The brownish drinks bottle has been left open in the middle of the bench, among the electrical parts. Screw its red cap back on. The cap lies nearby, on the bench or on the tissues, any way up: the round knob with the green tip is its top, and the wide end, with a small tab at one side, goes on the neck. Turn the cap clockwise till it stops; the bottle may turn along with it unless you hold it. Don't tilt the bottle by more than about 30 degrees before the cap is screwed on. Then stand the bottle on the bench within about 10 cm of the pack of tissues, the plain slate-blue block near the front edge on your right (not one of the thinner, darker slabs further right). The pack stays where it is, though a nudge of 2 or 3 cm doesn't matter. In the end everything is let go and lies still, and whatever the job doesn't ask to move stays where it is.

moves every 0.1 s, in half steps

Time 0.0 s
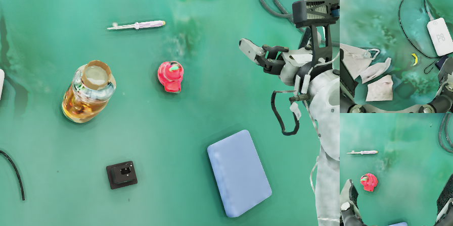C565 R602658340479555580597500526121e627656218 L438658294526559577595496470121e467642185

R492504499498494496460 L512502501502502498500
R486508499495488491460 L526504502506504497500
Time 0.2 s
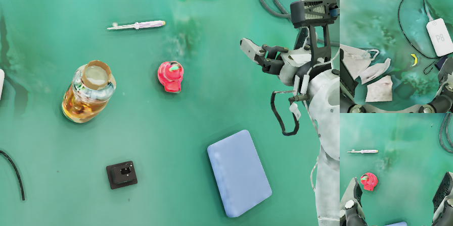C565 R601659340478557579596499528101e628656219 L440658294527558577595496470121e468642185

R474512498489478485460 L546508504511508493500e512494477
R468514497488472481479 L560512505513512491500e511492469
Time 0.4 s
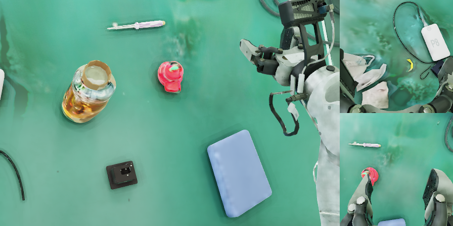C565 R598661339474561575593495537076e630656222 L444658295531553579594495466121e470642183

R466514499490470479491 L564518500511514491500
R468516499490470479500 L566514502513512489500
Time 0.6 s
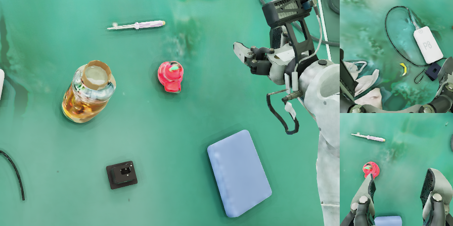C565 R594662338471566569588490547071e632655226 L451659295536548580592494462121e472642181

R466516497488470481500 L564512504513512489500e522500484
R466514497488470481500e537482560 L564512506513512489500e514496481
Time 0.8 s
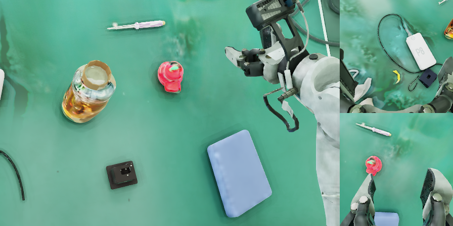C565 R590664337468571562581487557071e635654231 L457660296541542581590493457121e474643180

R466514499488468479500e541478562 L564518502511512491500
R472516499488468477500 L564516504513512491500
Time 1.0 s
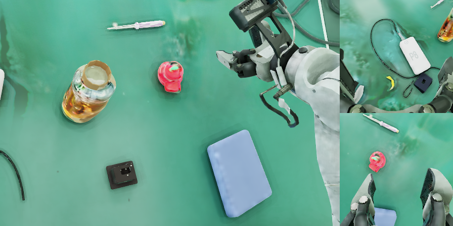C565 R587666337467577555573484566071e638652237 L463661296546537581588493454121e475642178

R470514501488470479500 L564514504513512489500e488482475
R468514499488470479500e524470566 L564518500511512491500e486484479
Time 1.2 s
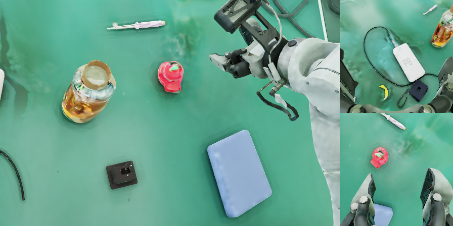C565 R583668336466581547564483575071e639650243 L470662297550531581586492450121e474641176

R466514499490470479500e530462569 L564520500511514491500
R474516502490470477500 L566516502513514491500
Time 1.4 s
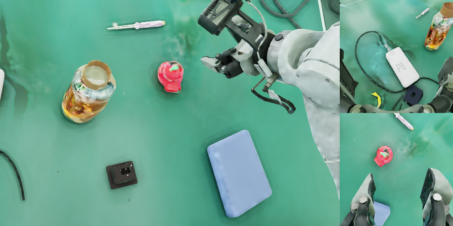C565 R580670335468586541554481582071e641646250 L476663297555526579583493445121e474640176

R474518500488470479500 L564514504513512489500
R470518499488470479500e525444575 L566512504513512489500e494498501
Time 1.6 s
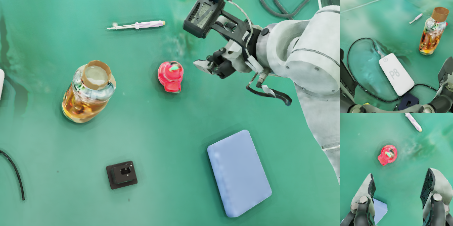C565 R576672334469589533543483588071e642642256 L482664297559520578581493441121e474641176

R476522502490470477500e523436576 L564514504513512489500e491500505
R480522504490470477500 L564514504511512491500
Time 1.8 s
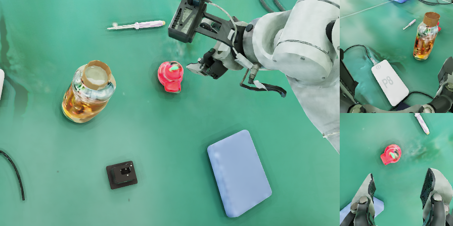C565 R573675333473593526532483593071e644637263 L488665298563514577578493438121e474641176

R482524504488470477500 L564514504511512491500
R480526502488470479500e484446563 L564510506515512489500e478500516
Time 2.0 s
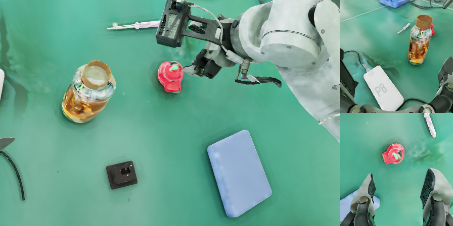C565 R571678333478596518520486597071e643632269 L494666298566508575575494434121e474641178

R484530503490470479500 L564512506513512489500e464496519
R489532505490470479500 L566518502511516493500
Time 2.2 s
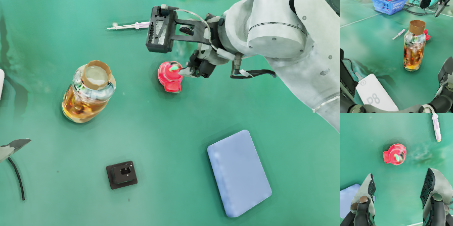C565 R570681333483598512509489599071e640628274 L501667299569502572572494431121e471641180

R492532501488472481500e472460542 L560514503513514491500
R498526504492478483500e477462536 L548510504511510493500
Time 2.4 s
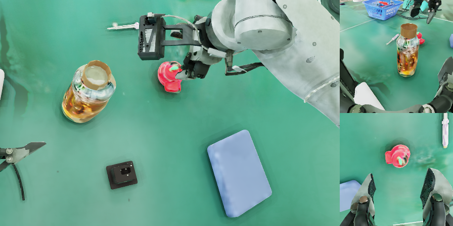C565 R570685332488599507499493600071e638625278 L506669299573497569568496427121e470642182

R501520506495482486500 L540508504507506495500e466494523
R500512504497490492500 L524504502504504496500e454486516
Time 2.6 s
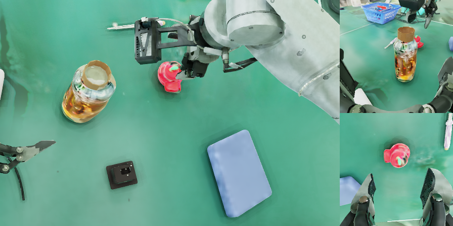C565 R570686333492600505493495600071e636623280 L509669300573494568568496427121e468642184

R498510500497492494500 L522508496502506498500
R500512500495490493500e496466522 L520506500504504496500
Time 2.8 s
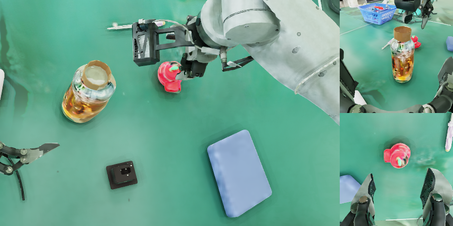C565 R569688332494600503490497599071e635621281 L511669299575493566566497425121e465641185

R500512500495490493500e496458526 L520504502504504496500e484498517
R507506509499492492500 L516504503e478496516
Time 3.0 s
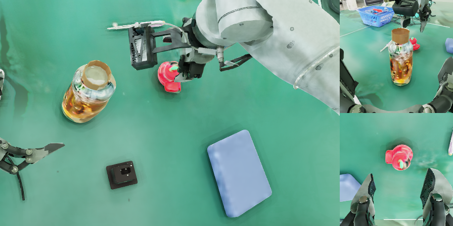C565 R570689332496600501486498599071e634618283 L513670300575491566566497425121e464641187

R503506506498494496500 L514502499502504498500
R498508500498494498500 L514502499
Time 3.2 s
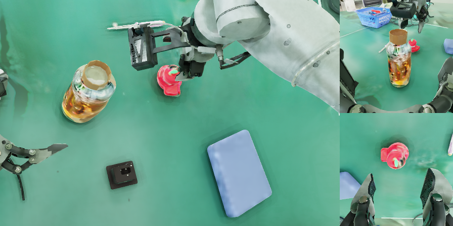C565 R570689332497600500484499599071e633617284 L514670299576490565565497424121e463641188

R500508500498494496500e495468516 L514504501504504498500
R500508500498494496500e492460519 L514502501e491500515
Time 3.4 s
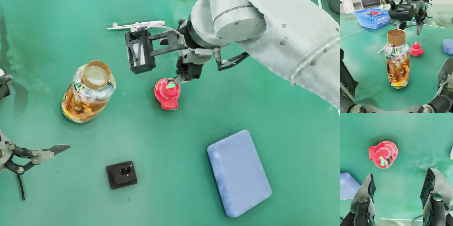C565 R570691332498600499482501598071e633615285 L516670300576489564564498423121e463641189

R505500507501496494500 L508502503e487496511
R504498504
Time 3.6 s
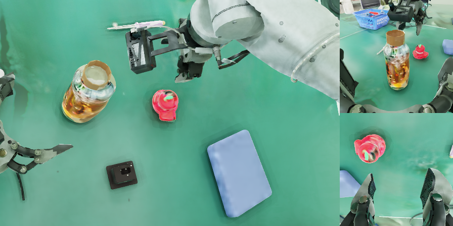C565 R570691332500600499481501598071e632612286 L516670300577488563564498423121e462641190

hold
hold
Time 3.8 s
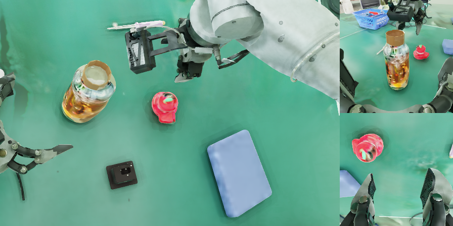C565 R570691332500600499481501598071e632612286 L516670300577488563563498423121e461641190

hold
R506506482
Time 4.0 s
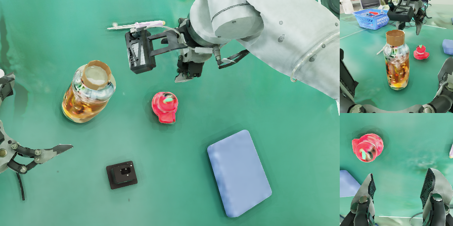C565 R570691332500600499481501598071e633612286 L516670300577488563564498423121e461641190

R509514465
R515528445
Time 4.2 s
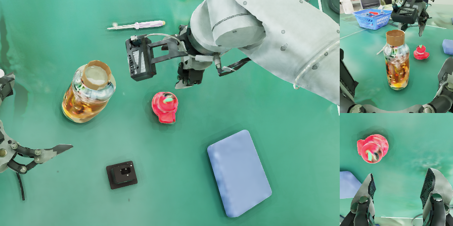C565 R571692328500600500481500598071e635613285 L516670300577488563564498423121e461641190

R518534439e539492492
R515532443e535484495
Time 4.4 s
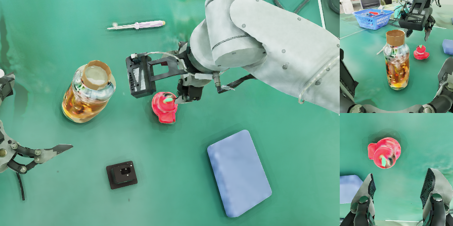C565 R572696322500600499481501598071e638613284 L516670300577488563564498423121e461641190

R515516469
R507520489
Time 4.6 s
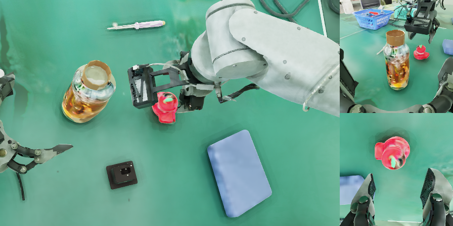C565 R573697320500600499481501598071e640612284 L516670300577488563564498423121e461641190

R500528496
R503534494
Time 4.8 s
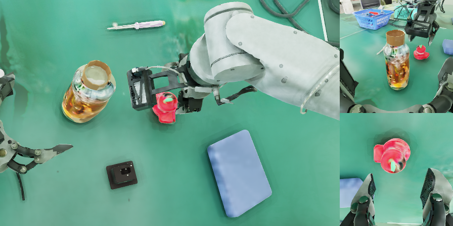C565 R574700319500600499481501598071e640613284 L516670300577488563564498423121e461641190

R501528494e496496504
R501522494e495490506
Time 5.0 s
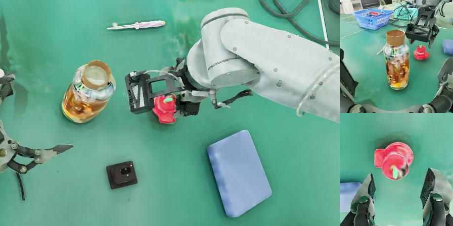C565 R573703318500600499481501598071e639613284 L516670300577488563564498423121e461641190

R502516498
R500514500
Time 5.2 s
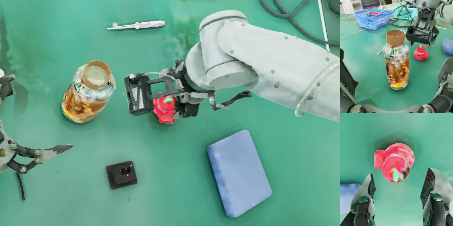C565 R574704318500600499481501598071e639613284 L516670300577488563564498423121e461641190

R500514500
R500516496
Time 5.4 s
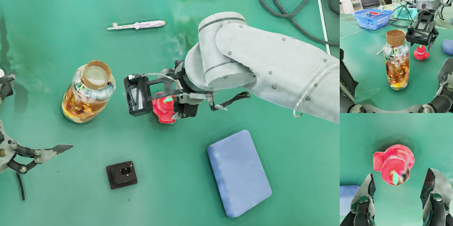C565 R574706319500600499481501598071e638613284 L516670300577488563564498423121e461641190

R500512496
R500508498500500502460
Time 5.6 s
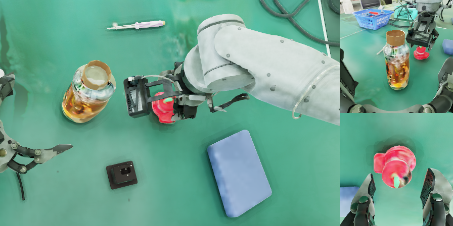C565 R574707318500600499481501598065e638613284 L516670300577488563564498423121e461641190

R498504500500500502460
R502502500500500500460
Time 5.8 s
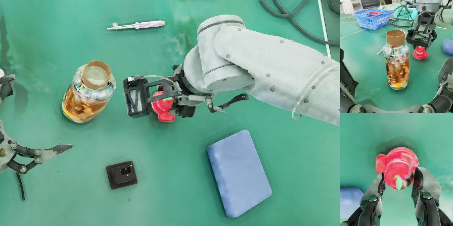C565 R573707318499600499480501598041e638614284 L516670300577488563564498423121e461641190

R502502500500500500460
R502500500500500500461
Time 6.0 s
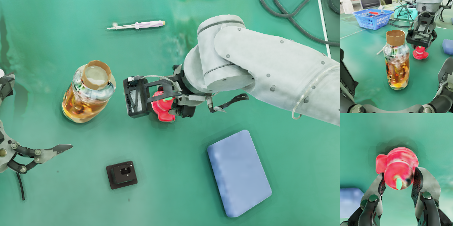C565 R573707318499600499480501598041e638614284 L516670300577488563564498423121e461641190

R502500500500500500461
R502500500500500500461
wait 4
R500478500
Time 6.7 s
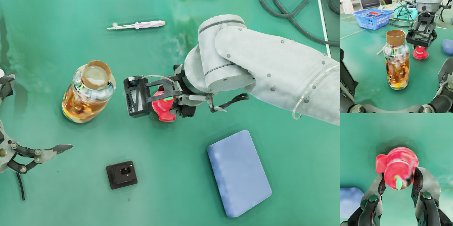C565 R574706318500600499481501598041e639613284 L516670300577488563564498423121e461641190

R500456500
R492426503500488500490
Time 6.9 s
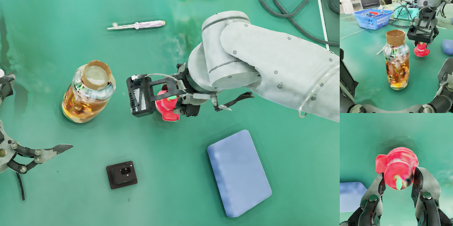C565 R574702317500600498479502598041e640611284 L516670300577488563564498423121e461641190

R488410503502476500490
R478406504502466502490
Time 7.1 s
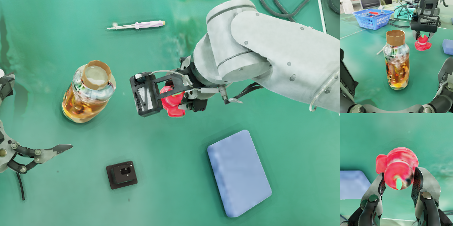C565 R573693317501600498469502595041e641607285 L516670300577488563564498423121e461641190

R472412503502464502490
R463414505502464502490e482428524
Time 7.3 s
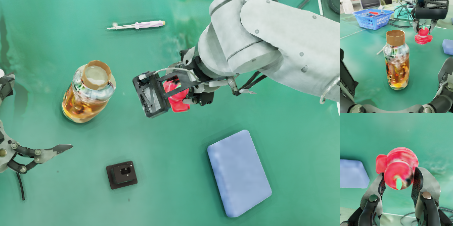C565 R571685317500600498458502591041e640602287 L516670300577488563564498423121e461641190

R456416502502462502490e474420526
R455416504504460500490
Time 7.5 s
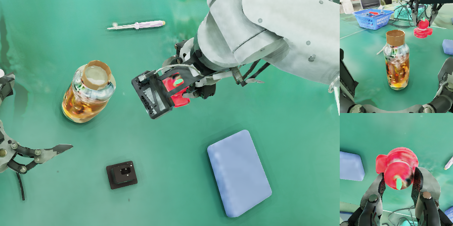C565 R567677317500600498446502584041e638595289 L516670300577488563564498423121e461641190

R452418500502462500490
R446422497502462500490
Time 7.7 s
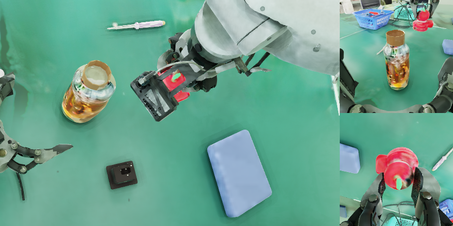C565 R563670317501600498435502576041e635589291 L516670300577488563564498423121e461641190

R440424500502462500490e419330507
R436434500502462500490e377278485
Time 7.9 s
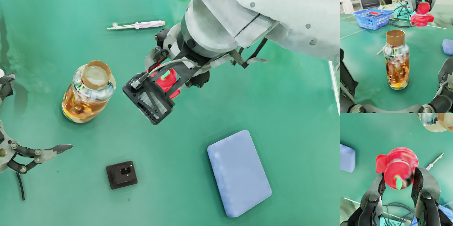C565 R556665314498600496427501568041e628577292 L516670300577488563564498423121e461641190

R441432511507458495490e344276453
R436446514509458493490e337330441
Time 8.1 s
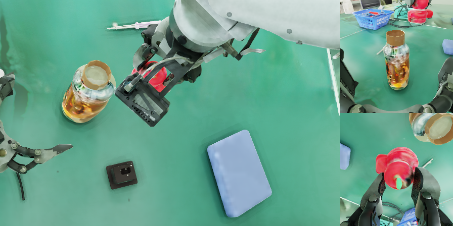C565 R550661314497600496419500559041e617562289 L516670300577488563564498423121e461641190

R436462514509460493490e350390444
R443476513507466493490e384442455
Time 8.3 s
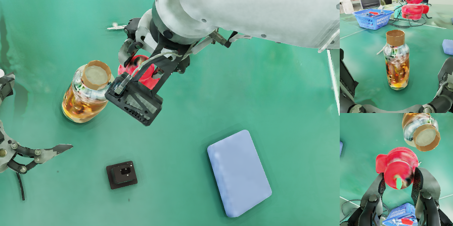C565 R544658315499600497412501548041e605553285 L516670300577488563564498423121e461641190

R455492508507480495490
R464504501502490498490
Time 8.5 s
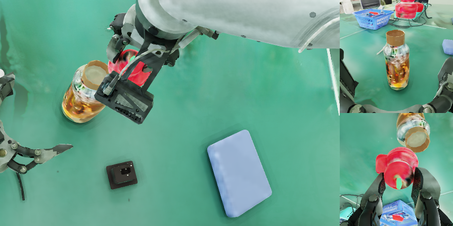C565 R541657316501600499410501543041e599552283 L516670300577488563564498423121e461641190

R468508497500492500490
R474506498500492500490e463498487
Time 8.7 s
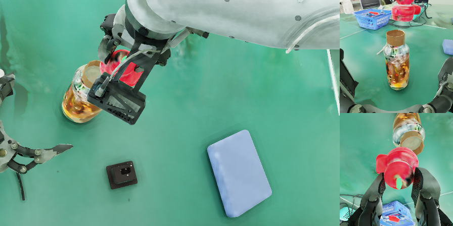C565 R538658315501600498409501541041e596553282 L516670300577488563564498423121e461641190

R478504496e463494483
R484502503502496498490
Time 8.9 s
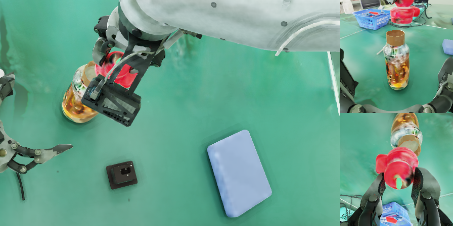C565 R536658315501600499408502539041e593552281 L516670300577488563564498423121e461641190

R482502500502496500490
R482502498500494500490
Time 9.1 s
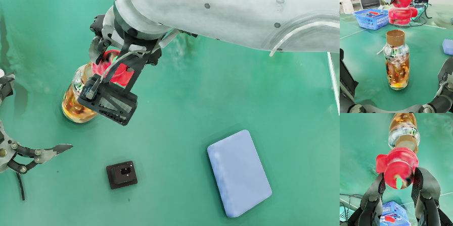C565 R535659316501600499407502538041e591553281 L516670300577488563564498423121e461641190

R480502496e475500490
R484502497e475494486
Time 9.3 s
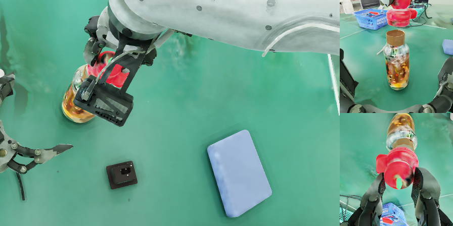C565 R533659315501600498407502536041e590553280 L516670300577488563564498423121e461641190

R494500501
hold
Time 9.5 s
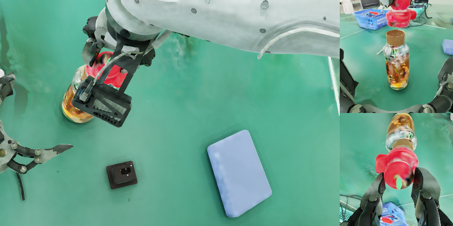C565 R533659315501600499407502536041e588553279 L516670300577488563564498423121e461641190

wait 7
R500504500
R498508500
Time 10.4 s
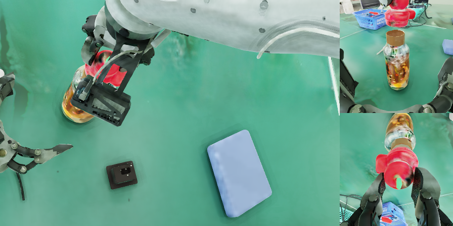C565 R533659315501600499407501536041e588553279 L516670300577488563564498423121e461641190

R498512500
R498516502502500502490
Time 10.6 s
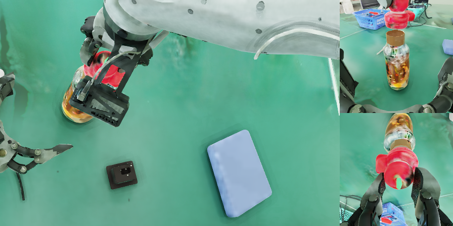C565 R532660316501600499407501536041e588553280 L516670300577488563564498423121e461641190

R500514502
R502514496
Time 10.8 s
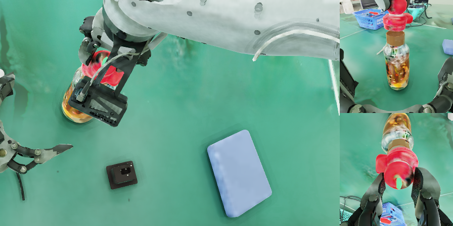C565 R532661316500600500407500536041e588554280 L516670300577488563564498423121e461641190

R502516498
R502516498
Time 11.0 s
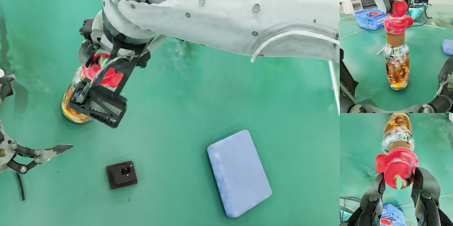C565 R532663316500600500407500536041e587555280 L516670300577488563564498423121e461641190

R502516498
R500516500
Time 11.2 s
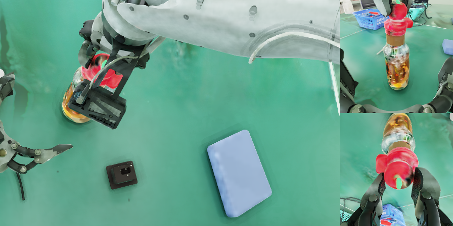C565 R532664316500600500407500536041e587555280 L516670300577488563564498423121e461641190

R500514498
R500514496
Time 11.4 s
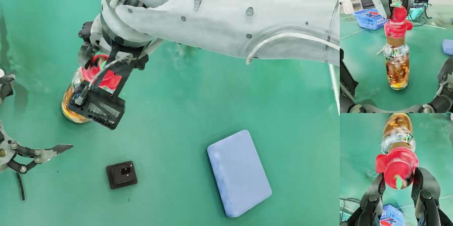C565 R532665316500600500407500536041e587556281 L516670300577488563564498423121e461641190

R500516498
R500516498
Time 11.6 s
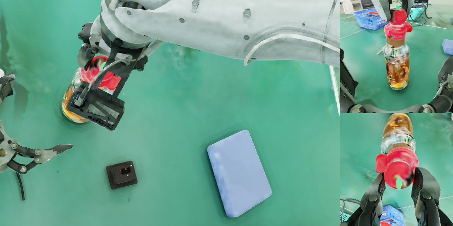C565 R532666316500600500407500536041e587557281 L516670300577488563564498423121e461641190

R500514498
R500516498
